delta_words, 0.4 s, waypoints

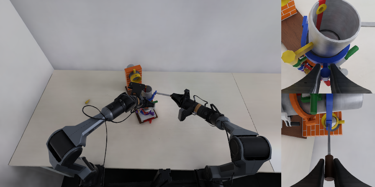R 180 719 476, -70 23 67, -7 -97 25, 12. L 10 708 439, 31 80 51, 93 -15 -33, 12. Camera 929, 0 82 57, 100 0 0

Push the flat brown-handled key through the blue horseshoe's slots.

R left 13 down 2 away 5 tipaway 0 close 11 L right 0 close 12
